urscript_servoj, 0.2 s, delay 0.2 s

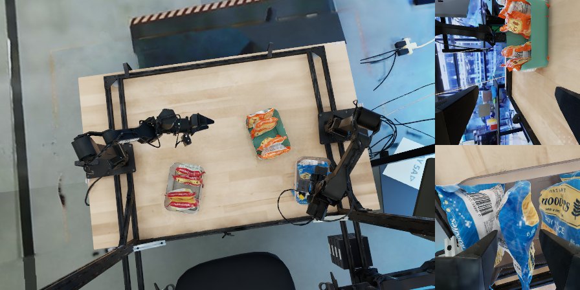R joints 57 96 68 -63 -1 78, -243 -306 100, 1 -2 -100, 93 -36 2, 41. L joints 20 83 26 40 21 95, 68 68 155, -5 -96 -29, 0 29 -96, 79. Camera -209 74 1448, 15 -2 -99, -15 -99 0
servoj([0.9990, 1.6693, 1.1862, -1.1053, -0.0111, 1.3653]) # right
rq_move(125) # right
servoj([0.3473, 1.4523, 0.4507, 0.6977, 0.3731, 1.6650]) # left
rq_move(3) # left

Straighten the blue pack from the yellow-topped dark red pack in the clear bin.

servoj([0.9996, 1.6802, 1.1650, -1.0747, -0.0111, 1.3656]) # right
rq_move(127) # right
rq_move(1) # left
